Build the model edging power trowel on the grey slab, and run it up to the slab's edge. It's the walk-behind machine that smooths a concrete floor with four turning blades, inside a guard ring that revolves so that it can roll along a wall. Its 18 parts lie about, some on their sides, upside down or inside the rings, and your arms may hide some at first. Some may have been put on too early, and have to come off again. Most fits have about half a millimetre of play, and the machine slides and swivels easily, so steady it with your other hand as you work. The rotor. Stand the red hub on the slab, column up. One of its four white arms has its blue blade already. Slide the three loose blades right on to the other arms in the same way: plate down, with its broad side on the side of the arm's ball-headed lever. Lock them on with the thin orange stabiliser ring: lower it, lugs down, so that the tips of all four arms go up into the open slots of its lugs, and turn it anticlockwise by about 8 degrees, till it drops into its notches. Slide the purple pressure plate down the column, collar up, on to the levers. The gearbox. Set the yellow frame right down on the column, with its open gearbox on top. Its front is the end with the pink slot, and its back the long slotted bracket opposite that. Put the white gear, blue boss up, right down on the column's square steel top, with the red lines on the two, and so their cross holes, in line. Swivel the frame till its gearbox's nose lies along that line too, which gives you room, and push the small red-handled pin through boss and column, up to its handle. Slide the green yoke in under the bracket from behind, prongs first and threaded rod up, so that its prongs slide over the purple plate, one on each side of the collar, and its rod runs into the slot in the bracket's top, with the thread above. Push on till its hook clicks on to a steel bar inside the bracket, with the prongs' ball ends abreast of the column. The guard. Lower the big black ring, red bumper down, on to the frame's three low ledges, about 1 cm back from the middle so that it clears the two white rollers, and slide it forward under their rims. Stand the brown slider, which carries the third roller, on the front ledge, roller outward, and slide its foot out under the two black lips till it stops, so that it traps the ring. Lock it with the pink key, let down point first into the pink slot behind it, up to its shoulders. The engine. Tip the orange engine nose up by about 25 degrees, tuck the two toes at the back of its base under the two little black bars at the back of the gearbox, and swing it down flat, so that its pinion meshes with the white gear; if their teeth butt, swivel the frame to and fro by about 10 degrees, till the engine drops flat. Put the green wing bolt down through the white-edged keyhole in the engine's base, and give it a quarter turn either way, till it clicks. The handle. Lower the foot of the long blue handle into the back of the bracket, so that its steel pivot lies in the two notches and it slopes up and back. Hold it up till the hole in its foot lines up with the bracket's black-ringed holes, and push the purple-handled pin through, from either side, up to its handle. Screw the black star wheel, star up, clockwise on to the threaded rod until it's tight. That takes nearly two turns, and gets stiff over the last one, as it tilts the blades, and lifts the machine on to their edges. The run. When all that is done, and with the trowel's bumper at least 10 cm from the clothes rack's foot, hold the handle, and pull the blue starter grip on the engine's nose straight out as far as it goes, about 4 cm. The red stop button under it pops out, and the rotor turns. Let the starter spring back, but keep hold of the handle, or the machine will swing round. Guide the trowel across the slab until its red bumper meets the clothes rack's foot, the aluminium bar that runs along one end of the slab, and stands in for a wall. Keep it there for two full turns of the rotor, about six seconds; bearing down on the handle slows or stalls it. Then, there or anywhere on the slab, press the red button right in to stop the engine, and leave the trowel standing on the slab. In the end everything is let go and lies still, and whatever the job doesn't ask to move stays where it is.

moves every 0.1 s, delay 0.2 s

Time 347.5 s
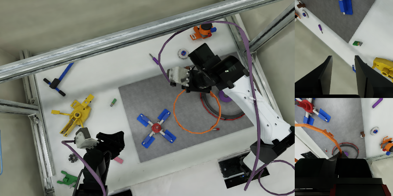C579 R545691297473596503508499600004 L471693254505562578435562455043

R460531495499503499496 L501495514505502501500
R466529498 L501495513505502501500
R464533496 L501495513505502501500
R465536497499502500496 L501496512504502501500
